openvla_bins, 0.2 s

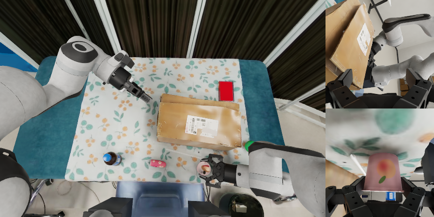R 181 277 757, -82 3 57, -21 91 -35, 56. L -49 -30 604, 80 60 9, 5 9 -99, 85. Camera 848, 0 -36 -93

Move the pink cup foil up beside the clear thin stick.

128 128 128 128 128 128 47 128 128 128 128 128 128 255
